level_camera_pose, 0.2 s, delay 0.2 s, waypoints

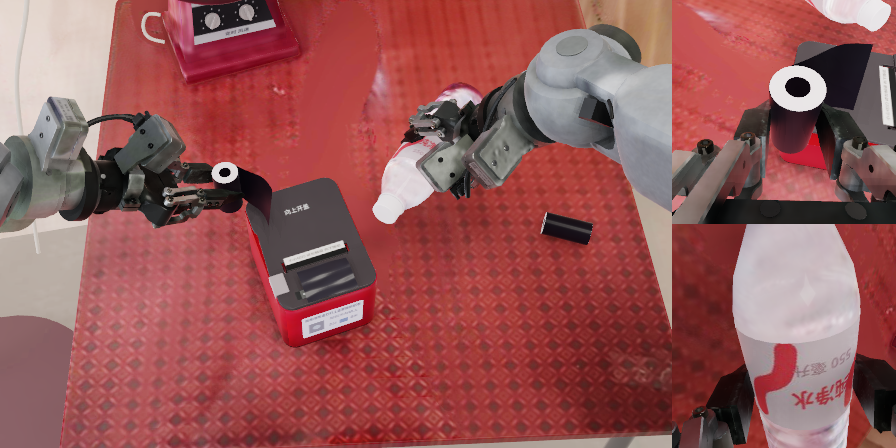R 106 812 605, -37 85 38, -70 -52 48, 59. L -119 765 531, 71 58 40, 49 -1 -87, 28. Camera 914, 0 85 53, 100 0 0
R526703401463585538430448548059 L470691383571558540549499413028

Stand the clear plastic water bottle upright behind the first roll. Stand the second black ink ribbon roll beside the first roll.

R530695404453576546459435564048 L490682383573557538546499411018
